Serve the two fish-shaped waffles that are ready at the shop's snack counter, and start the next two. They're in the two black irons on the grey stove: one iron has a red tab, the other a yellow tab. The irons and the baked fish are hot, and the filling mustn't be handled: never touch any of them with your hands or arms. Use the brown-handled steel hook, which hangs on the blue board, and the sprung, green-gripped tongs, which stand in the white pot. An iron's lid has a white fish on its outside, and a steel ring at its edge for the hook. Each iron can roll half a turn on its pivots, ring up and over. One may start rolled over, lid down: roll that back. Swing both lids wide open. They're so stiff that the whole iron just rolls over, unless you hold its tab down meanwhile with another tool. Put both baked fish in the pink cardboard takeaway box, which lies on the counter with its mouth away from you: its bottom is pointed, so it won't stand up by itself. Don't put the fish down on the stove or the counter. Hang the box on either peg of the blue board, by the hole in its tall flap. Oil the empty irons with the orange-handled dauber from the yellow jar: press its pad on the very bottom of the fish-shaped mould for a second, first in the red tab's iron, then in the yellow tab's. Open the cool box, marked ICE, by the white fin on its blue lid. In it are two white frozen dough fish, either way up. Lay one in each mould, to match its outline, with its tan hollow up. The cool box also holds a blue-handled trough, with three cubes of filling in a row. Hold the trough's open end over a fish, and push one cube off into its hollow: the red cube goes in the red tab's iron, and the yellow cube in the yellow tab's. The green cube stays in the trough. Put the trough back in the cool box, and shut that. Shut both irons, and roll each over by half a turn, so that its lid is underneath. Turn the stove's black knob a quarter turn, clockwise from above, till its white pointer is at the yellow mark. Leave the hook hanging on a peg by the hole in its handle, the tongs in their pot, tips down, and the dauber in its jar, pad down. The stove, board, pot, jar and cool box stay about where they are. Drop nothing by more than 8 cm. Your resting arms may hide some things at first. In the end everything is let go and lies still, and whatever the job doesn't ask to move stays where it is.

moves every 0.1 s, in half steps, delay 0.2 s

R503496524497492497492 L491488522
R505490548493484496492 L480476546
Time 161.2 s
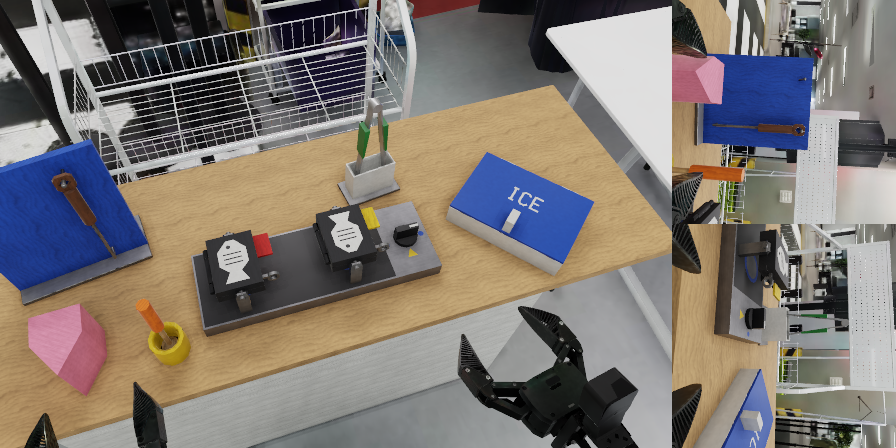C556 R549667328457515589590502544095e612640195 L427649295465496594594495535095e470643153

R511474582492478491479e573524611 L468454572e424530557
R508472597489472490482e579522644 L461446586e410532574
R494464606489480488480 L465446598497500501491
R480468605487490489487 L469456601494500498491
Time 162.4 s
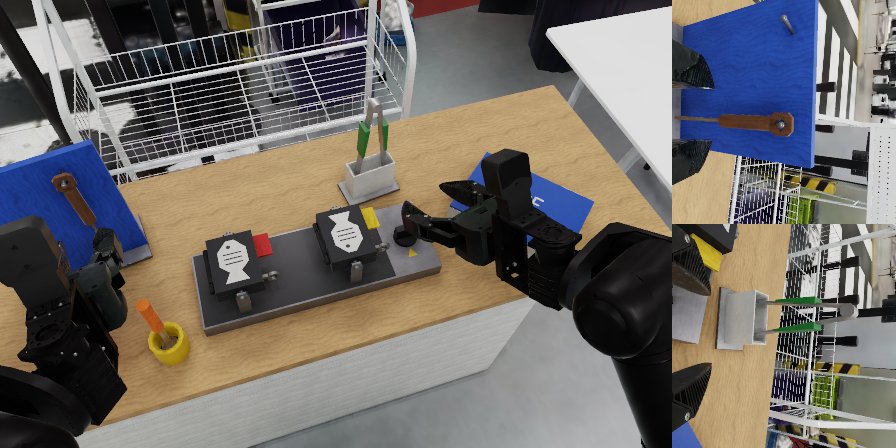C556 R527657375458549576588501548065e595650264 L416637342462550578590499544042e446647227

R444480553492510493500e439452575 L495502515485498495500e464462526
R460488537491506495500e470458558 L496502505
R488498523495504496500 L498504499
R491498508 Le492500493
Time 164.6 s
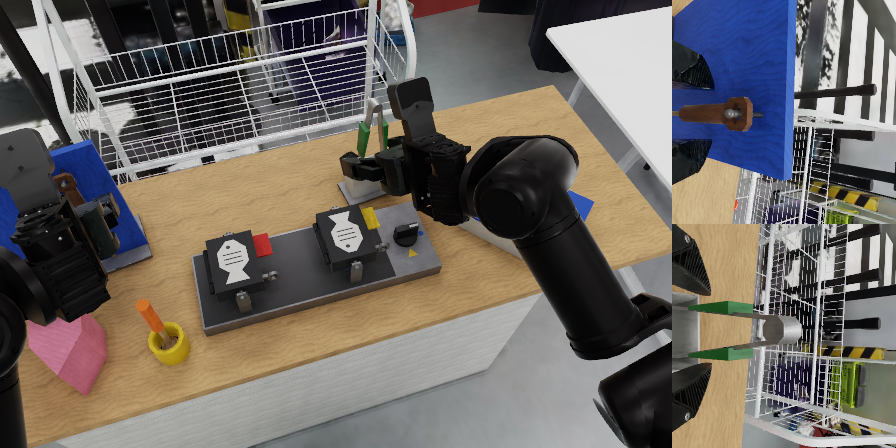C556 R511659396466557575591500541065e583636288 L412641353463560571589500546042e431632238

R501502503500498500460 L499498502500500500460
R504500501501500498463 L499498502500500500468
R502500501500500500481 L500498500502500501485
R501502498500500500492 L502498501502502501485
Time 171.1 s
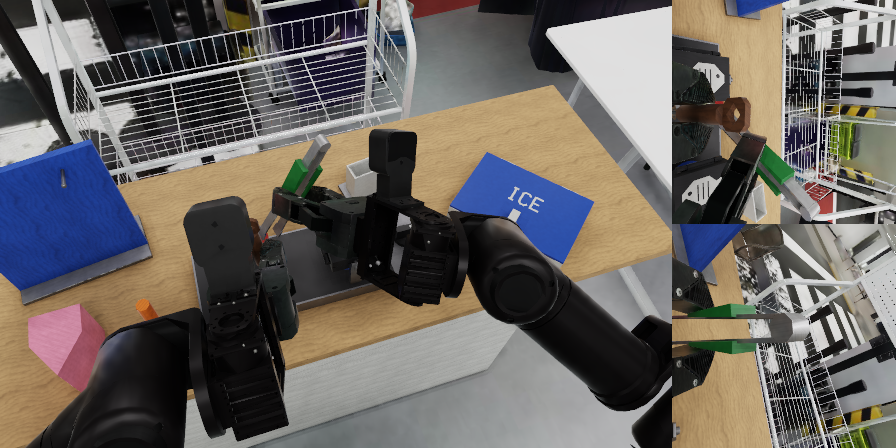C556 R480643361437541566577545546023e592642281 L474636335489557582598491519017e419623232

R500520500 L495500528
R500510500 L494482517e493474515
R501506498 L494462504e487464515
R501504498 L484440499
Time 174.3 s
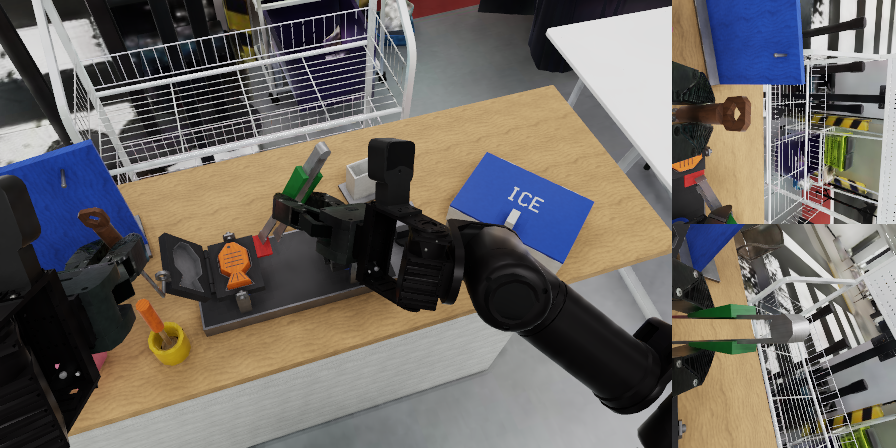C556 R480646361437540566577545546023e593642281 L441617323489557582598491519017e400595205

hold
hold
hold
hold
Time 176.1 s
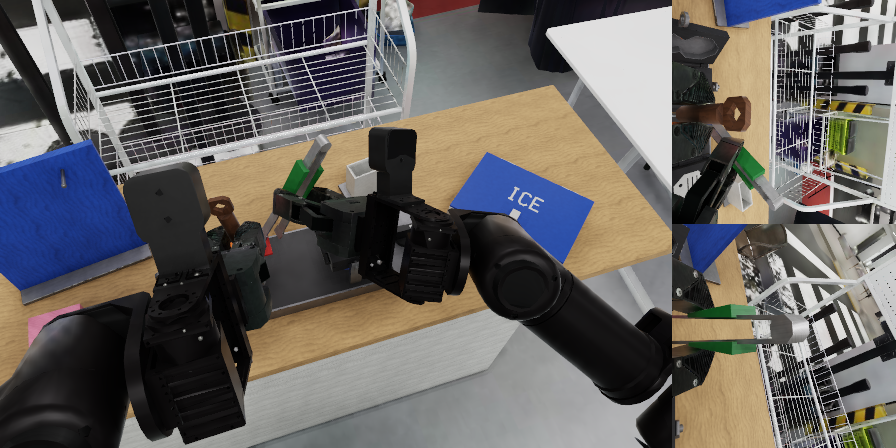C556 R482641361438542566578544545023e593640283 L474623331492557582598488518017e411608232

R520472511 L545518504
R530478512 L558520509
R539476517 L575530508499504497490e537510546
R522480509 L545520504e518494527
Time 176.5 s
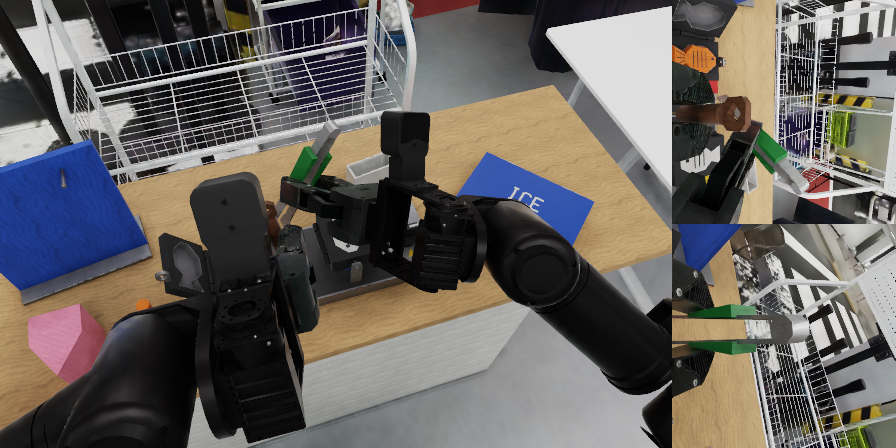C556 R486637363438542566578544545023e596638284 L485626332494556582598487517017e416611239

R535482514 L542516506
R555480518 L560518509
R573476528 L575528508499502497490
R543480516 L544520506e525500527
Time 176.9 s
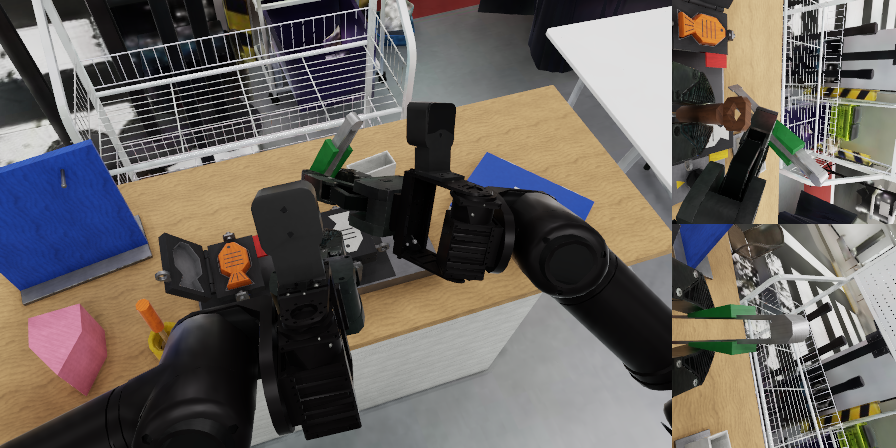C556 R494636365437542566577544545023e602636284 L496630333495556583598486516017e422613246

R543486516 L536518506e518492523
R554488516 L540512511
R565486526 L547518509
R551500519 L529512520501500498490
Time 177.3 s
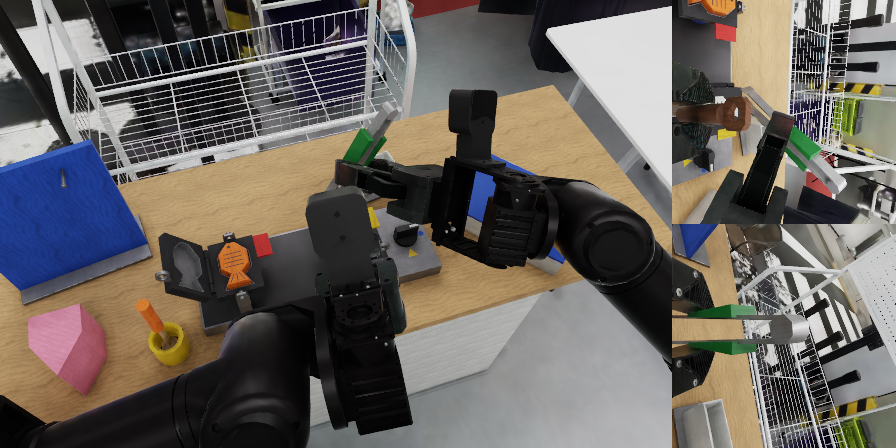C556 R505635369438542566577544545023e611634283 L506633335496557582598485515017e429615252

R541512516 L517510525
R537516514 L510508527e507480517
R529510514 L512506521e505476516
R520502511 L508502515
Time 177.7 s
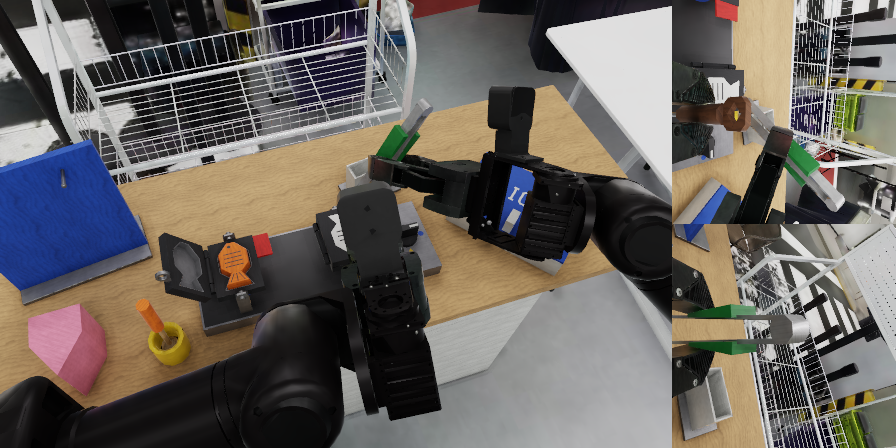C556 R514638371437542565577544546023e618632280 L510636339497557582597483516017e433615255

R514502509 L506502515
R514500509 L505502516
R514500509 L505500516
R512498508 L504500514e499478510
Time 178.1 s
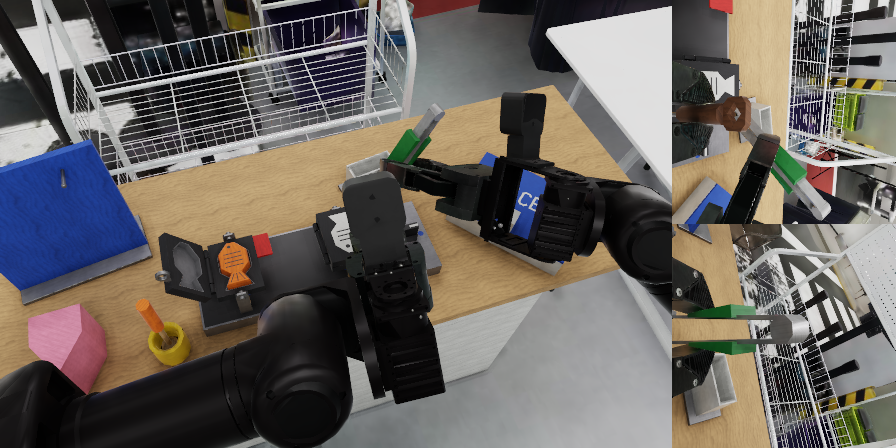C556 R518641372437542566577544545023e621632278 L510636342496557582597484516017e434612257

R510498508 L504502514e497474509
R510500508 L501500515
R508498507 L500502513
R506494508 L504500508
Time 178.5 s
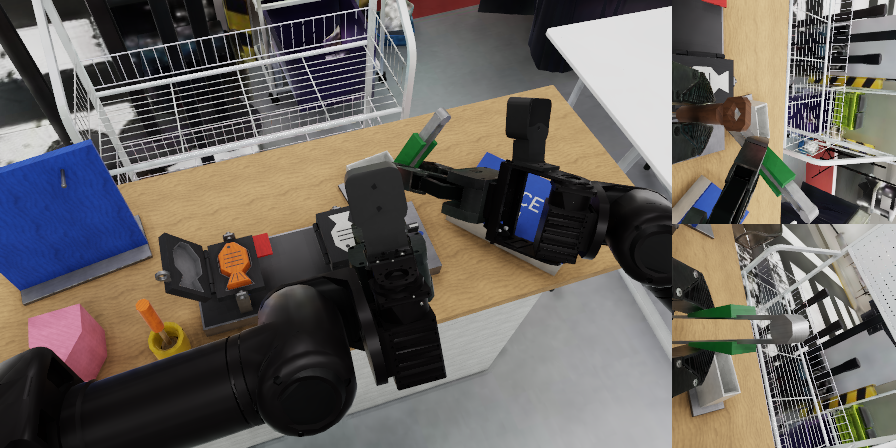C556 R520643373437542566577544545023e622632277 L511636345496557582597484516017e434609259

R502488507 L503500503
R500486506 L504500499
R501486504
R501486504
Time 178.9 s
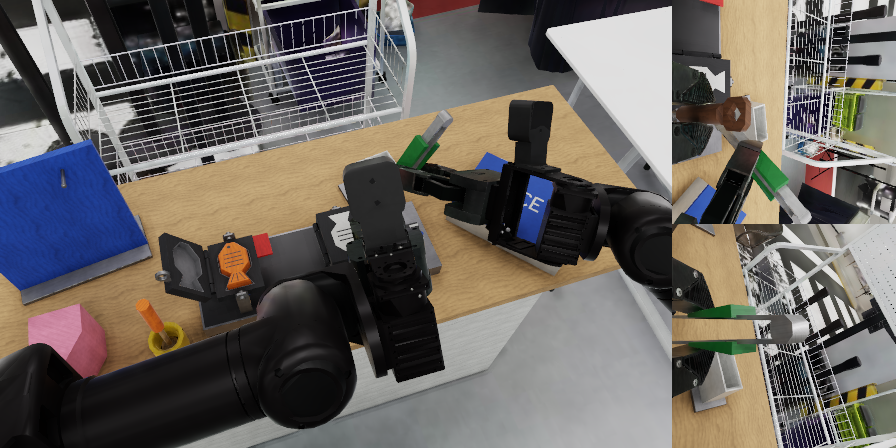C556 R521644373437542566577544545023e622632277 L511636346496557582597484516017e434609259

R501486504
R499486504
R499486504
R497490503
R497492501
R499496502
hold
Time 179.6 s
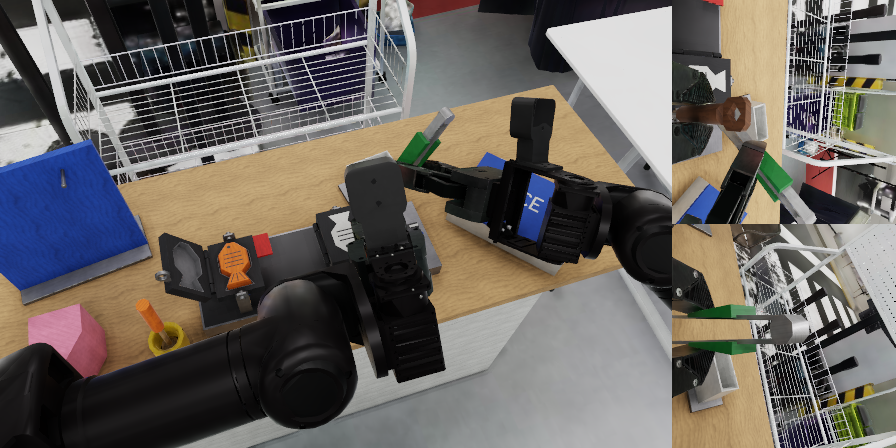C556 R521643373437541566577544545023e622632277 L511636346496557582597484516017e435609259

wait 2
R499508502501500498490 L500500506
R499520504501500496490 L500498513
R497524501 L496500518
R499520497 L495500522
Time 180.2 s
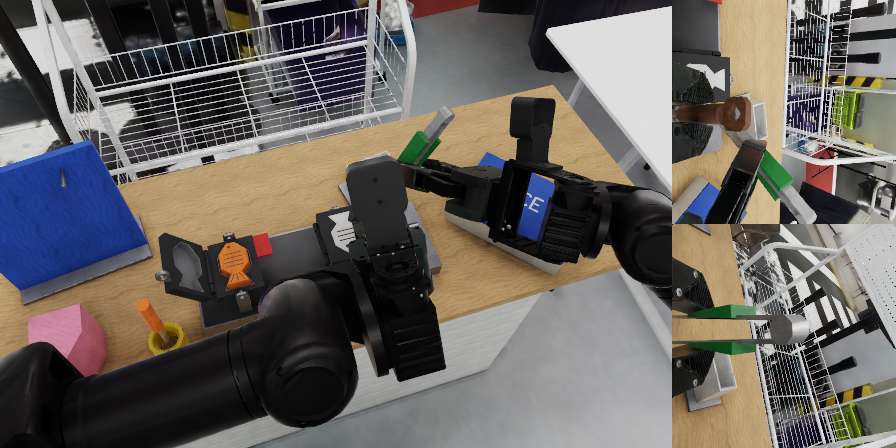C556 R521644374438541567578543546023e622632277 L511636347497556582598484515017e435608259

R499512497 L494498523e498480506
R499508497 L494498523e497478508
R498504499 L493478515
R499504497 L492460504
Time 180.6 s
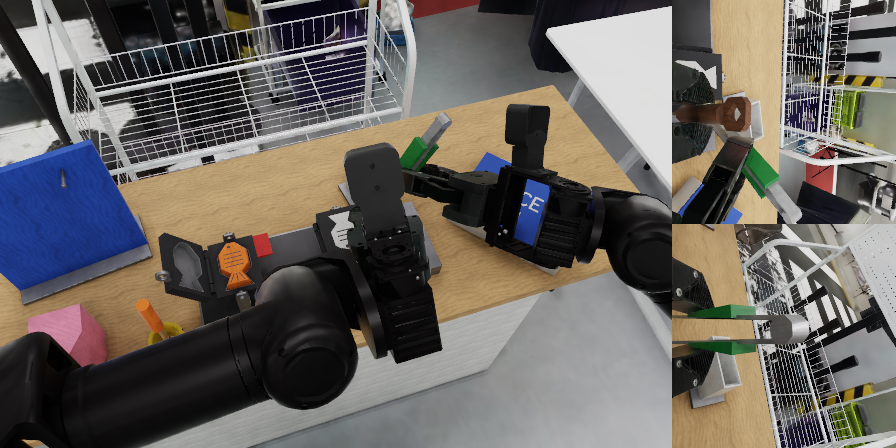C556 R521646374438541567578543546023e622632276 L511636351497556583598484515017e435606261

R499506497 L484438499
R499506497 L474426496
R499504497 L475444498
R499504497 L464452494e467460485
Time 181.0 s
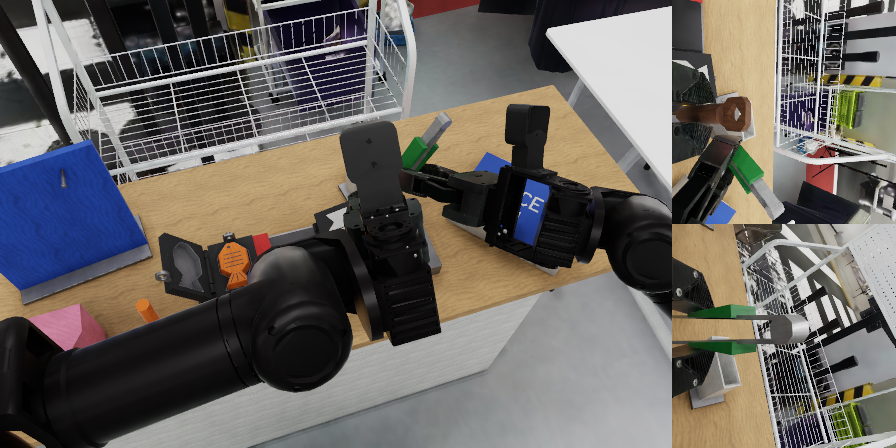C556 R521646374438541567578543546023e622632276 L509627351497557582598484515017e433600261

R499506497 L451454488e455454477
R499506497 L454454493
R499506497 L451468490
R499506497 L440472484
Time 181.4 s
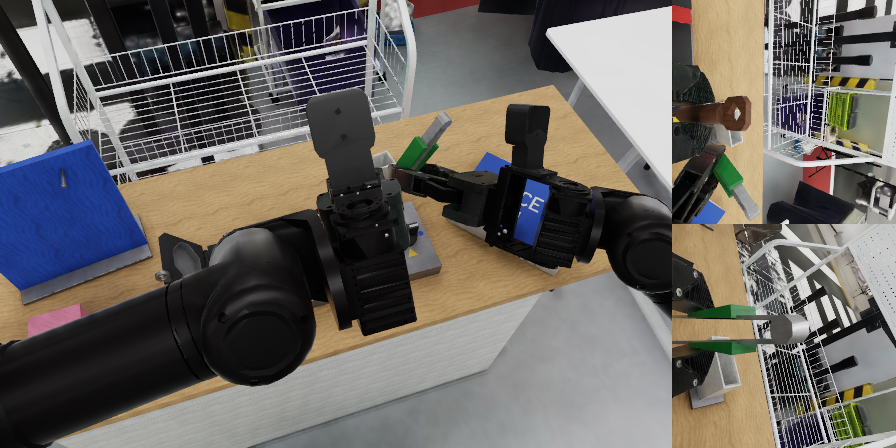C556 R521646374438541567578543546023e622632276 L502618349497557582598484515017e427593258

R499506497 L445476488
R499506497 L444490486e457478458
R499506497 L435498480e451480446
R501504498 L437500486
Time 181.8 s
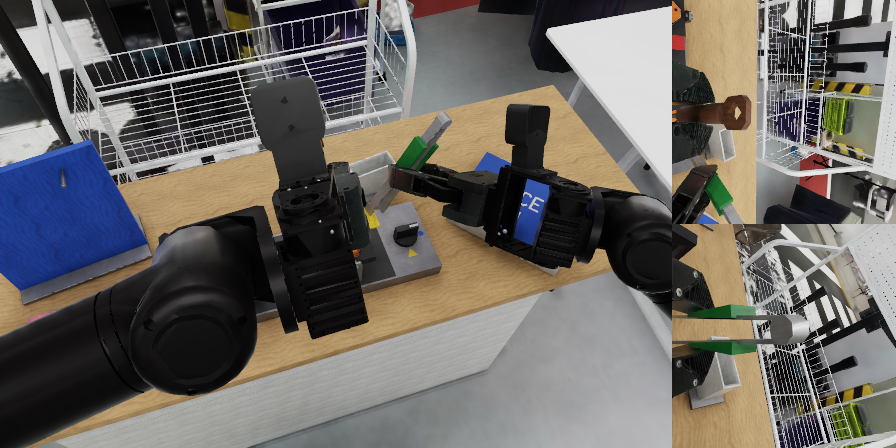C556 R521646374438541567578543546023e622632276 L493614346498557582598483514017e420590251

R501504498 L450512486
R501504498 L453520484
R501504498 L461518489
R501504498 L472518491
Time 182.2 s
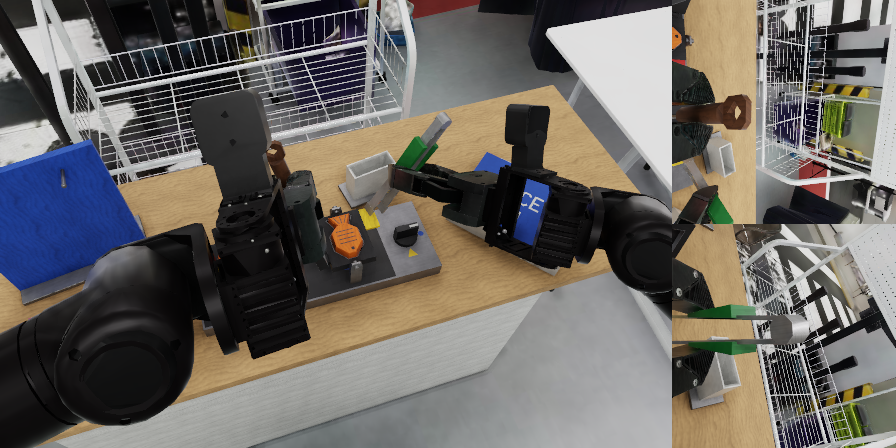C556 R520646374438541567578543546023e622632276 L481616343497556583598483515017e413589243

R501504498 L473520491
R501504498 L475520492
R501504498 L492510493
L502502494
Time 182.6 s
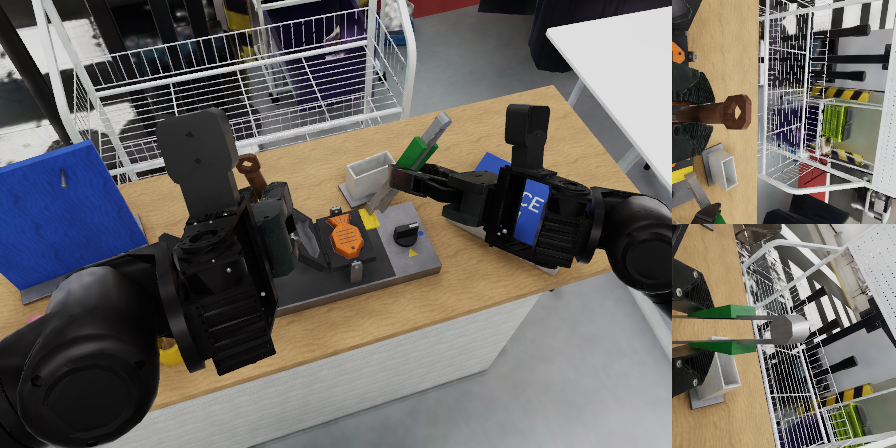C556 R521646374438541567578543546023e622632276 L477618342497556583597483515017e410590239

L503500491
L505498485
L504500482
L503500484
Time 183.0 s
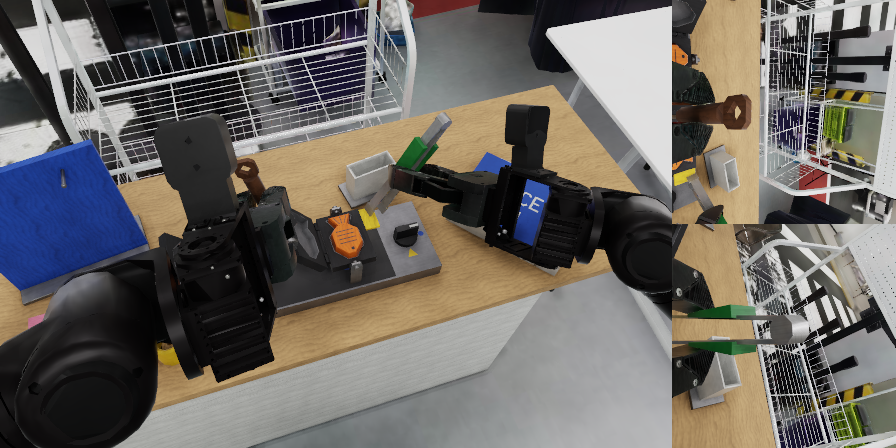C556 R521646374438541567578543546023e622632276 L477618340496556583598484515017e409590238

L501502484e493490489
L499502483e492488487
L499500485
L499500489
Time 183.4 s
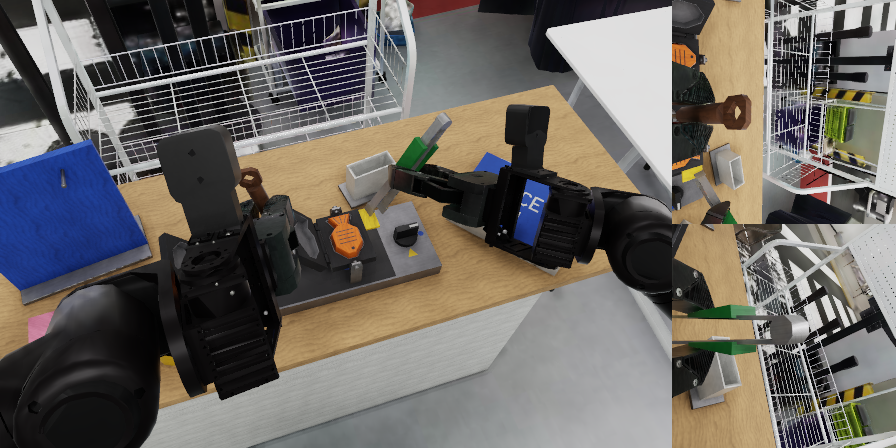C556 R521646374438541567578543546023e622632276 L478618337497556582598484515017e409589237

L497500495
L496500499
L494500500
L494500500
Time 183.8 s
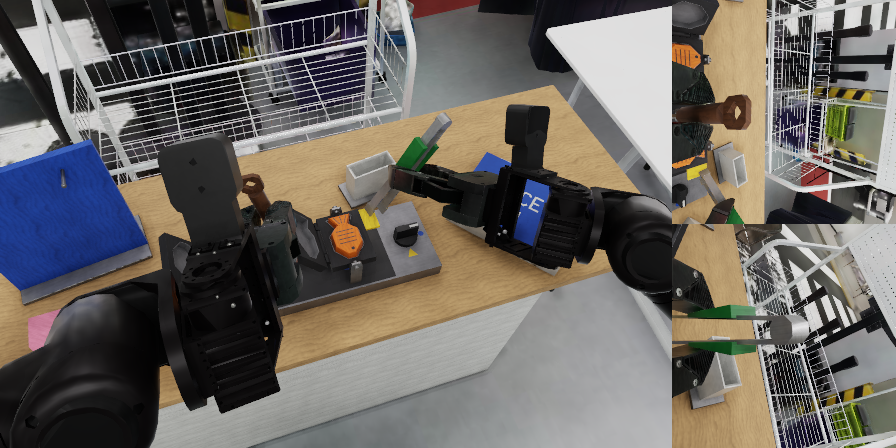C556 R521646374438541567578543546023e622632276 L479618335497556582598484515017e408588236

L496500501
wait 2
R498500499 L475486498
R498496499 L453472497
R500494500 L430462502
R500492500 L418466506501496503490
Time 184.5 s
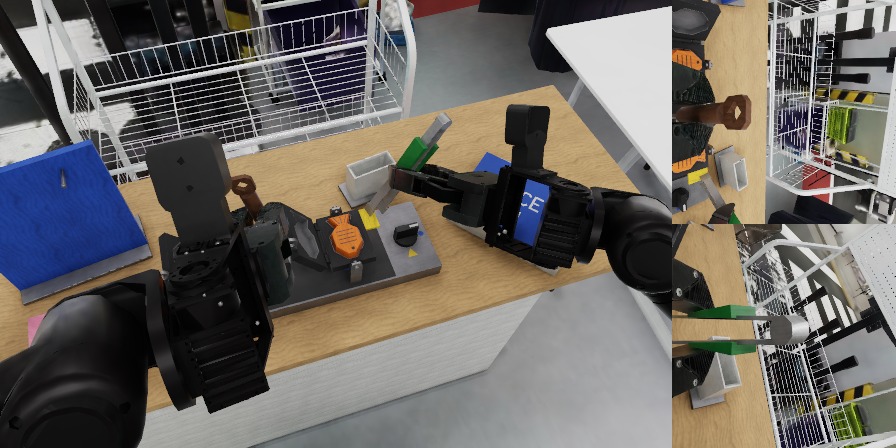C556 R521646374438542566578543546023e622632276 L474616335497557582597484515017e406587232

R500476500501500498490 L401484513500488506490
R499460502 L396498520499486508490
R487450500504504493490 L391510525497484509490
R478446497506510487490 L389512524497482509490
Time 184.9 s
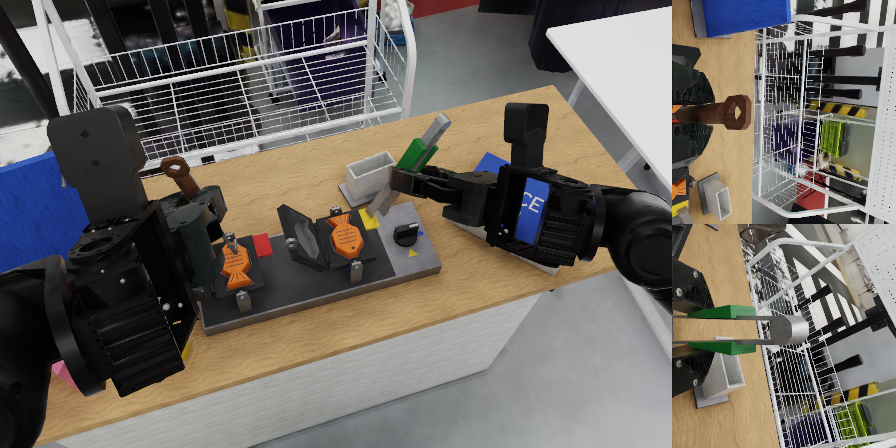C556 R520645373439544565579542545023e620632278 L455613337490557582597487521017e403584224

R446446480508512477490 L389522524497482509490e497516489
R430446475511518466490 L391532523497484509490e498522493
R415458465513518462490 L405556521497484509490
R415476465513518462490 L413572520497484509490
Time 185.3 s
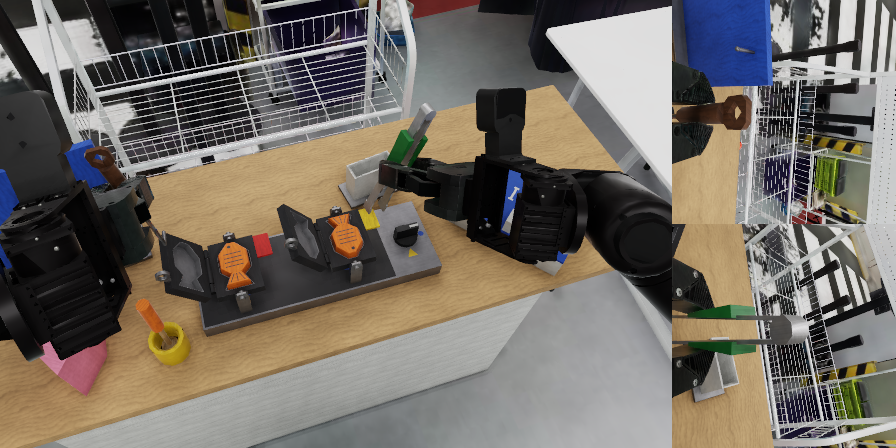C556 R514639370457553573590524536023e609631285 L433617342476557578594495533017e402586221

R432492475508514469490 L434590516496486507490
R451494484506510477490 L444592515496486507490
R480492498506508489514 L463576511496490505490
R489488501503502499510 L474558508497494503490
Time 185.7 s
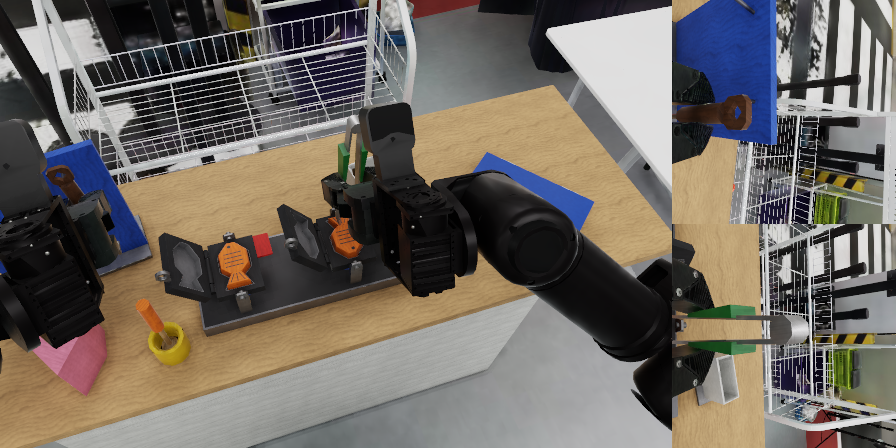C556 R501638364479557580596498527023e590631292 L417632346463556574590501543017e403590222

R500488506501502503508 L487526506
R500486506 L499510502
R498486506e506492506
R498486506 L504500501
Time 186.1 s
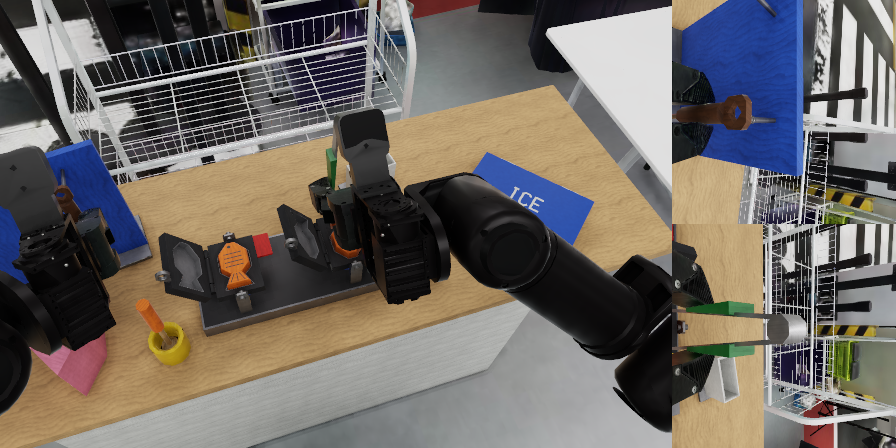C556 R500639364480557580596496526033e586630293 L413639347460557572589503546017e403593223

R499488504
R499488504
R499488504
R499488504
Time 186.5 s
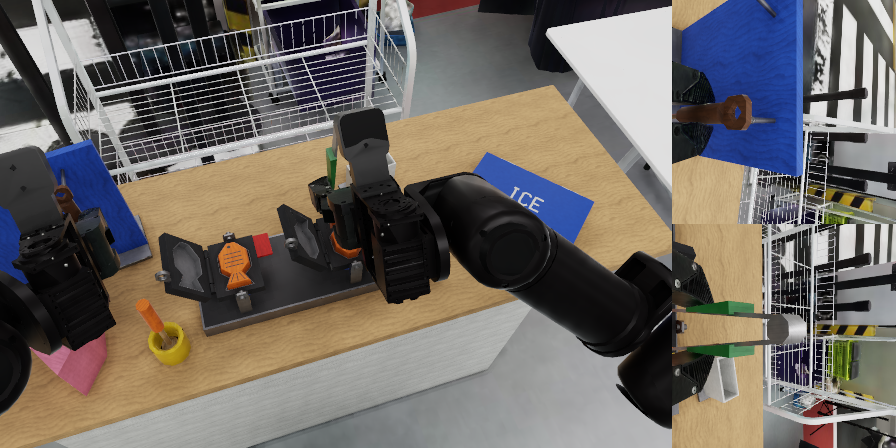C556 R500638364480556580596497526033e587630294 L414639347461557572589503546017e403593223

R499488504
R499488504
R499488504
R499492502
R499496502
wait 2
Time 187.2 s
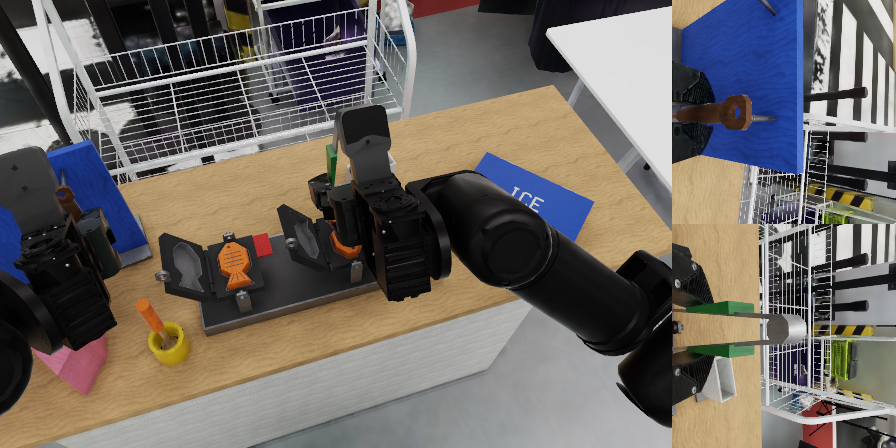C556 R500637364480556580597497526033e587630294 L414639347461557572589503546016e403593223

R500508500499500502500 L499502508502498501490
R501518498499498504500 L499504516
R501522498 L494508519
R501516498 L488508517
R501512498 L489508513
R501510498 L490506511
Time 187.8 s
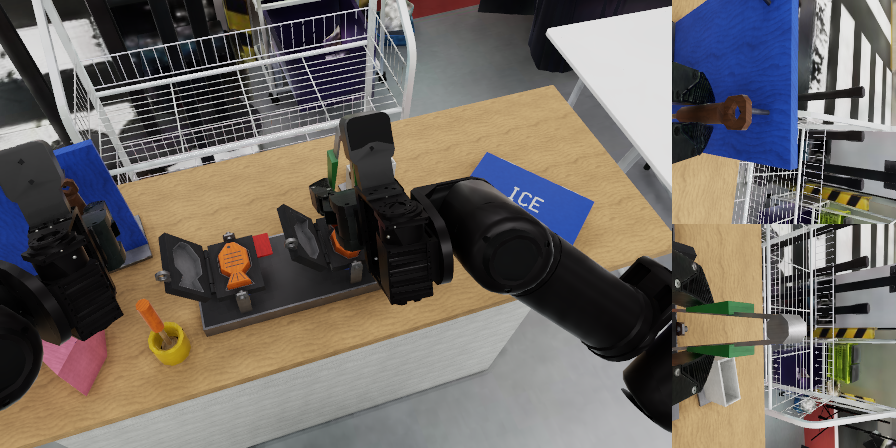C556 R500640364478556580596499527033e588631293 L414640351460556573589503546016e404594226

R500504500500500500477 L490506511
R498502499500500500477 L490508511
R500502500502500501482 L491510510
R500502500500500500485 L494508504
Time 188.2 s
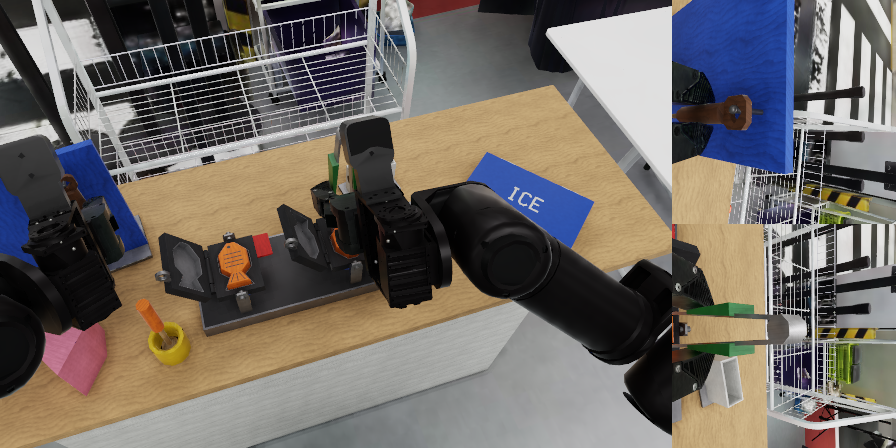C556 R500642364478556580596499527026e589631292 L412641353460556573589503546016e405594228

R500502500500500500485 L496504501
R500502500500500500485 L498504499
L498504499
L498502499
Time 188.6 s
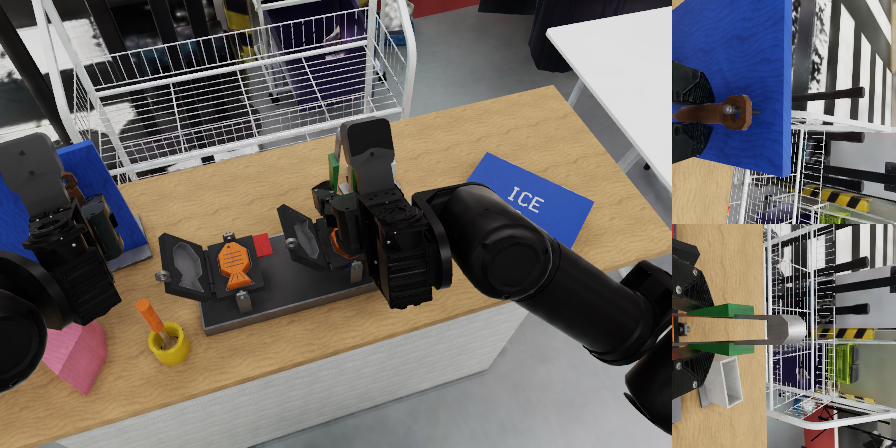C556 R500642364478555580596499527026e589631292 L412641354460556573589503546016e405595228

L497502497
L497504497
L497504497
L496502499
L496502499
L497504497
L497502497
L497502497
L497502497
L497502497
L497504497
L498502499
L498502499
hold
L498502499500500500525
L498502499500500500525
L498502499500500500522
L498502499500500500509
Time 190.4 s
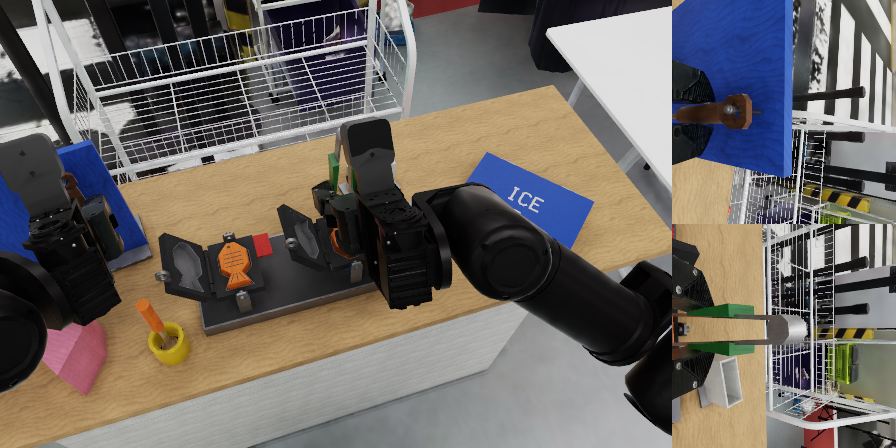C556 R500642364478555580596499527026e589632292 L412641354460556573589503546031e405595228

hold
hold
hold
hold
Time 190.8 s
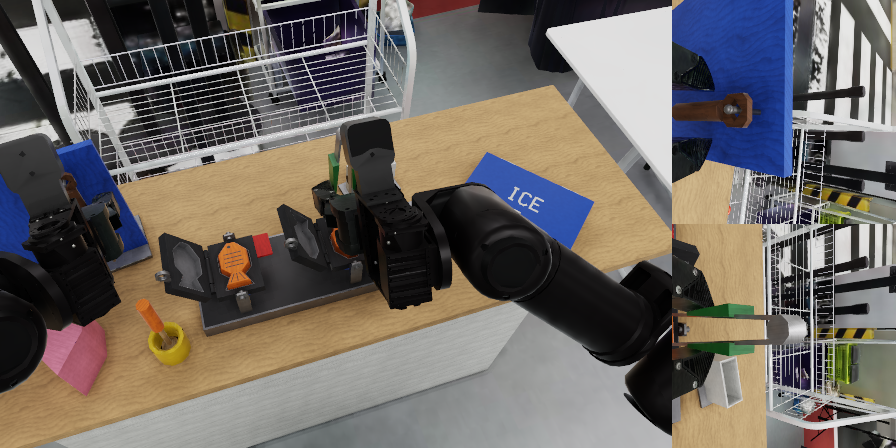C556 R500642364478555580596499527026e589632292 L412641354460556573589503546040e405595228

hold
hold
L508486482
L518472464
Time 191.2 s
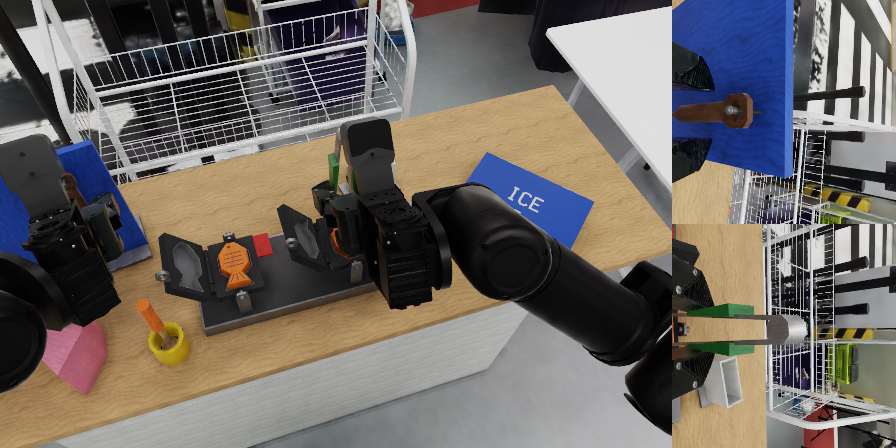C556 R500642364478555580596499527026e589632292 L412642354460556573589503546040e405594228

L523466455498500499500
L524470453495502496500
L509492453485504493516
L496508454478506489516
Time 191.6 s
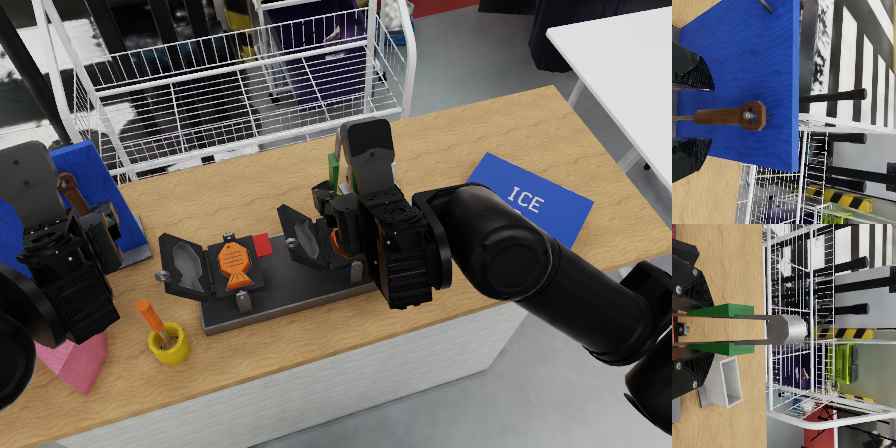C556 R500642364478555580596499527026e589632292 L415638345461558571589503546040e403592223

L484526446468506483533
L475536437460506480525
L468540432456506479529
L466544430454506479518
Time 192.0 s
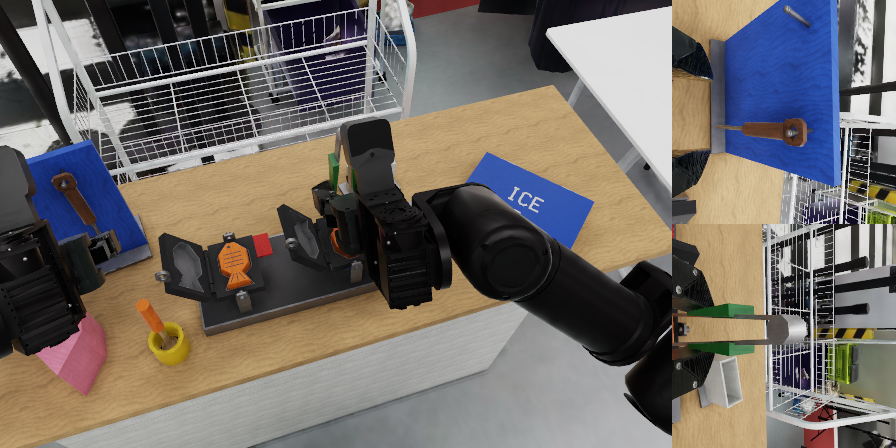C556 R500642364478555580596499527026e589632292 L414644333473578557591502540070e402588220

L470544433454506479512
L472542438458506482505e515502545
L476530452468504487500e514506540
L484524467476502490500
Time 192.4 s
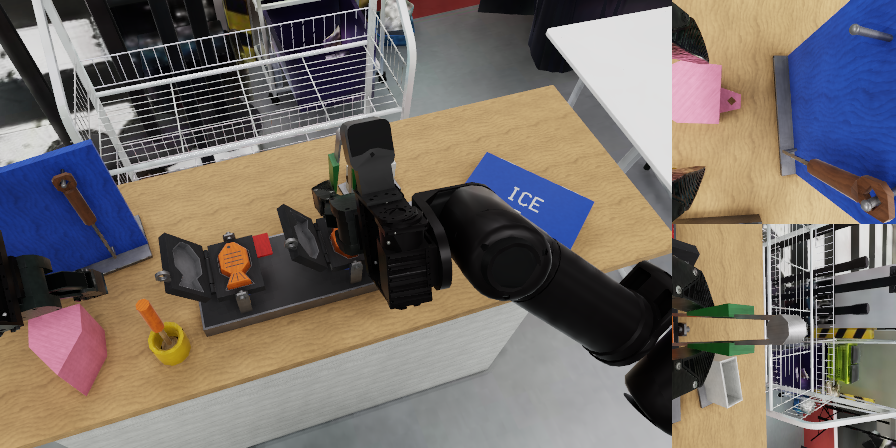C556 R500642364478555580596499527026e589632292 L410652320487593533594501535087e403586224

L492510485489500496500
L496500499
hold
hold
